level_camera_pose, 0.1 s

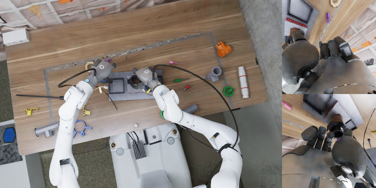R -22 1241 279, -24 97 -3, 3 -2 -100, 61, tips -58 -124 241, -56 -199 240, -11 -127 172, 11 -127 167, 23 -134 139. L -153 1191 300, -6 99 11, 19 -10 98, 62, tips -80 129 220, -80 205 221, -32 148 127, -13 151 125, 2 166 111. Camera 1384, 0 99 16, 100 0 0
R494810320476597497503498400061t500500500i500500500m500500500r500500500l500500500 L462798325494599511519490598062t500500500i500500500m500500500r500500500l500500500

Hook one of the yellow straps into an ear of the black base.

R496806321476597498503499400064i500501500 L459801320488599510518492598041t503506500i502494501
